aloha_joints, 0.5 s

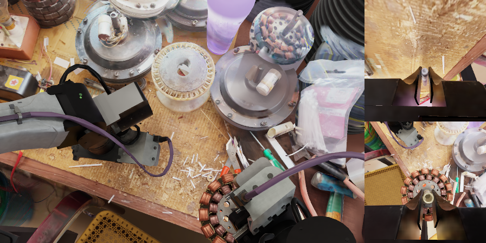R joints 57 79 67 -25 0 -1, 217 -68 215, 44 67 -60, 85 -53 2, 15. L joints -39 108 68 -50 -3 38, 253 234 22, 4 4 -100, -98 -21 -4, 14. Camera 153 -3 748, 28 11 -95, 35 -94 0
[-0.686, 1.880, 1.194, -0.881, -0.055, 0.669, 0.16, 0.993, 1.387, 1.178, -0.439, -0.003, -0.022, 0.18]

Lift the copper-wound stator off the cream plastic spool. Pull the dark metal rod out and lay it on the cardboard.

[-0.689, 1.888, 1.167, -0.915, -0.083, 0.651, 0.33, 0.992, 1.386, 1.177, -0.399, -0.002, -0.023, 0.00]
